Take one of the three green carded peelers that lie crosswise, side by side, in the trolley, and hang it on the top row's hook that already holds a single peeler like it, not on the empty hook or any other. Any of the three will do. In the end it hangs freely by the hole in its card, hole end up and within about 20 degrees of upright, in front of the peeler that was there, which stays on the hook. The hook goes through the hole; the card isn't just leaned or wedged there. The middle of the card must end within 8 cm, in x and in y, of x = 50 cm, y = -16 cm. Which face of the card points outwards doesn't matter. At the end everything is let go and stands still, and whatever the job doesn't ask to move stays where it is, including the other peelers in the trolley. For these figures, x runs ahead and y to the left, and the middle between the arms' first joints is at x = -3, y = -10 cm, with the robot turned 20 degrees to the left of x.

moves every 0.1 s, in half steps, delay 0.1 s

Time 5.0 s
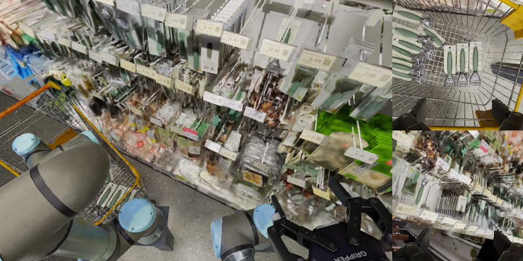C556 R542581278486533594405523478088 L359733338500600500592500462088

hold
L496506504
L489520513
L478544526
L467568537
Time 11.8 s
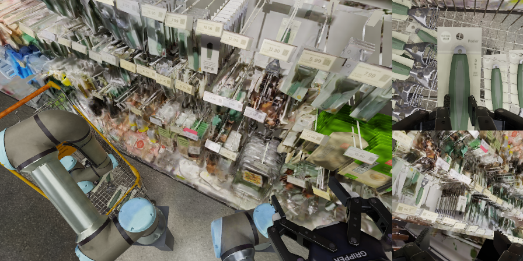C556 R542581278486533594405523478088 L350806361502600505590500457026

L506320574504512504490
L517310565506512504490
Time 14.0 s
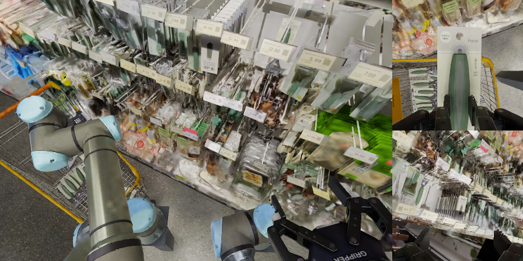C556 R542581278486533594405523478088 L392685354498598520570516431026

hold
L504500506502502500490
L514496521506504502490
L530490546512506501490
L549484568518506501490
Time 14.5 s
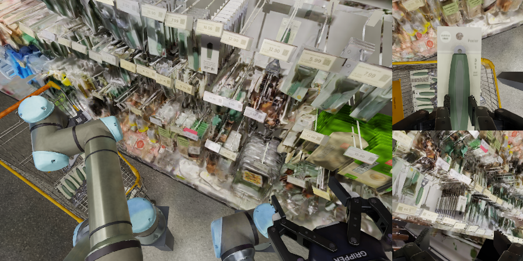C556 R542581278486533594405523478088 L394685356498597523569518430026

L569478587524508500490
L594470599530510498490
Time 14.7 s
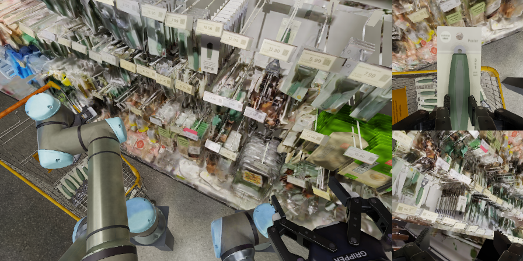C556 R542581278486533594405523478088 L399683363498596529568522430026

L616462606534512493490
L640454602537514487490
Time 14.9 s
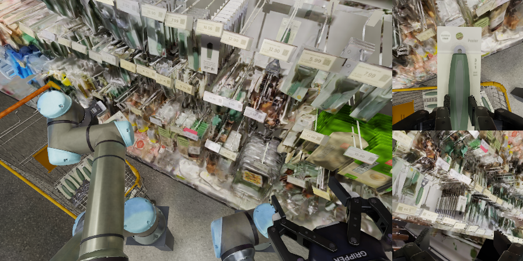C556 R542581278486533594405523478088 L408681372500593538566529430026

L666446594539518481490
L687438580538520473490
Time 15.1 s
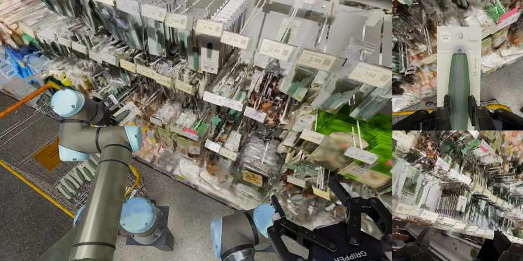C556 R542581278486533594405523478088 L421676382506587549564534431026

L705432559538524467490
L713426532535526459490
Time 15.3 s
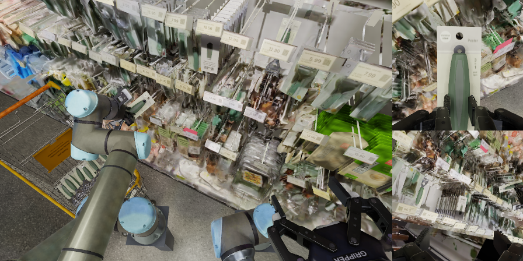C556 R542581278486533594405523478088 L438670389517580558562537431026

L719422504531528454490
L715418476524530450490
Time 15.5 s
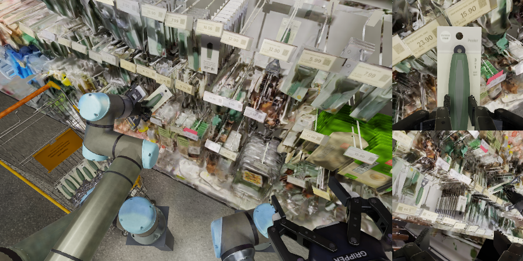C556 R542581278486533594405523478088 L458664391532569565561537430026

L707416448518534446490
L689418428512536447490
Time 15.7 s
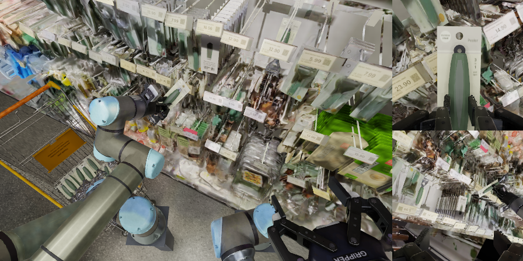C556 R542581278486533594405523478088 L478656389549558565560532427026

L668422409506536445490
L645426397500534450490
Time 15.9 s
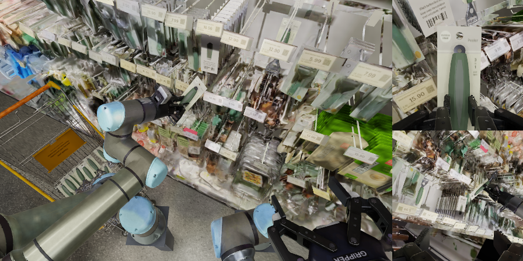C556 R542581278486533594405523478088 L495648382565546561556525421026

L618432393496534452490
L594438397495532458490
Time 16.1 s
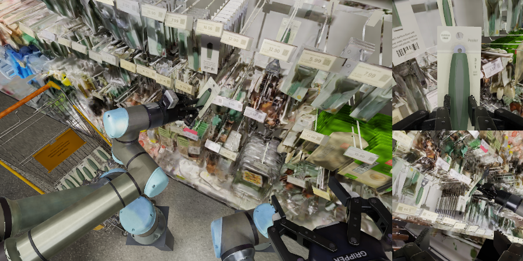C556 R542581278486533594405523478088 L508642372578534553550516415026

L571448406493530462490
L552458420492524471490
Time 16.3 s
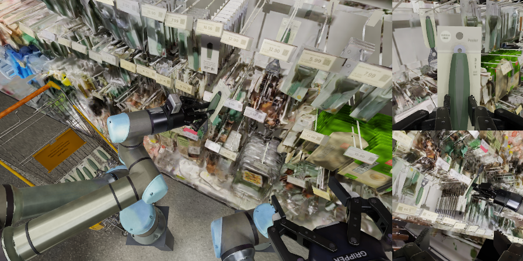C556 R542581278486533594405523478088 L516636363587524544543509410026

L536470441492518479490
L519482462495512488490
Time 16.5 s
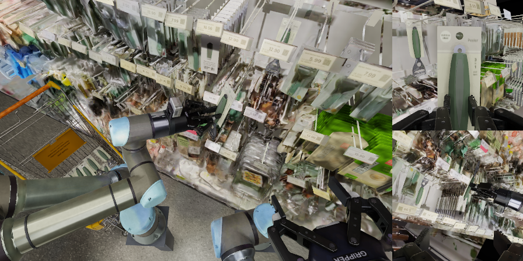C556 R542581278486533594405523478088 L521633356592517536536503407026

L507492485498506494490
L502498496
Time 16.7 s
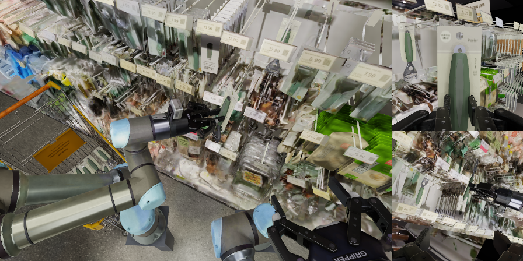C556 R542581278486533594405523478088 L522631353593514533533500406026

hold
hold
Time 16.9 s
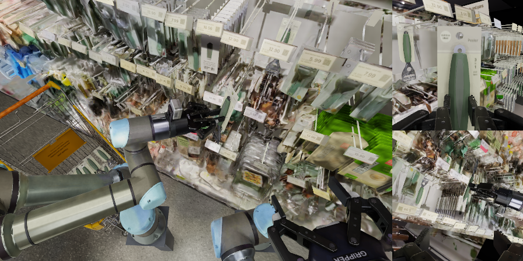C556 R542581278486533594405523478088 L522631352594514532533500406026

hold
L502502504500498502490
L509504513496494502490
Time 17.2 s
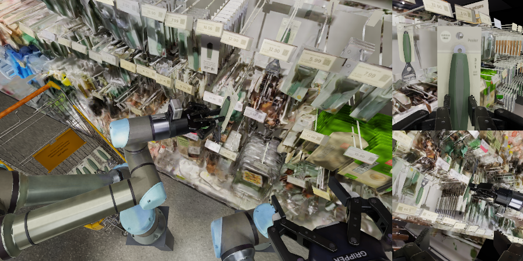C556 R542581278486533594405523478088 L523631353594514533533500406026

L520504525494490504490
L531506536490484505490
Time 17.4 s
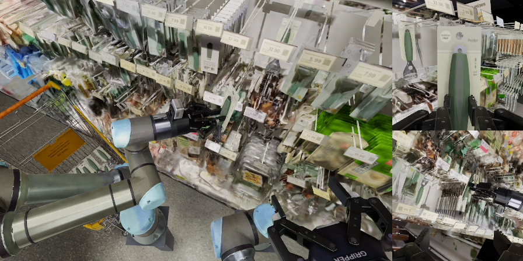C556 R542581278486533594405523478088 L523631354593515534535499406026

L540508545489480509490
L546510551487476509490
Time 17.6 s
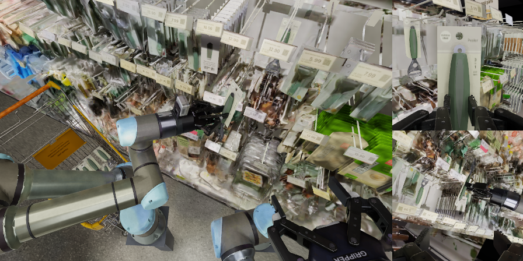C556 R542581278486533594405523478087 L526632357590518539540497408026

L550508552487472511490
L552508548489468509490
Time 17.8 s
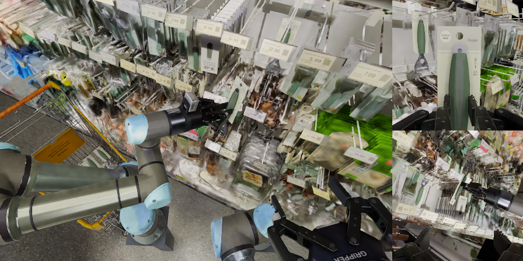C556 R542581278486533594405523478087 L531633362586523545547494412026

L553502544491466509490
L553498538495466508490
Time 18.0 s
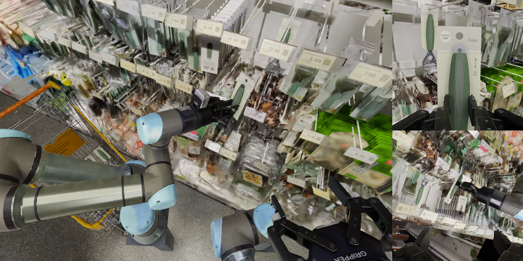C556 R542581278486533594405523478087 L535634367581527553556493418026

L552490530499468508490
L550484520502468506490
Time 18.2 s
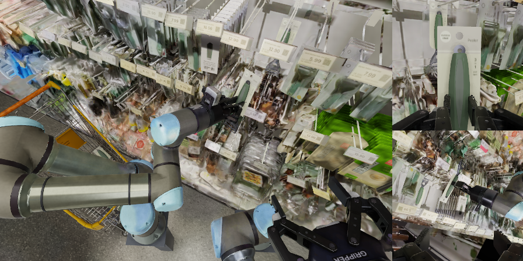C556 R542581278486533594405523478087 L540633370574530561565493424026

L547476511506470504490
L542472501510472501490
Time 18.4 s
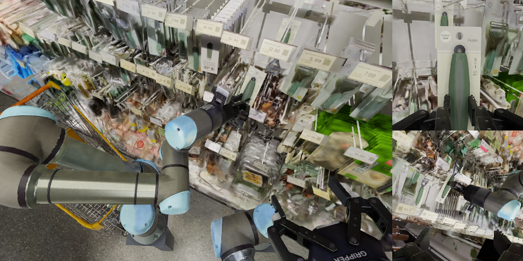C556 R542581278486533594405523478087 L545632372566531568573495431026

L538468493512476499490
L533468489510478497490
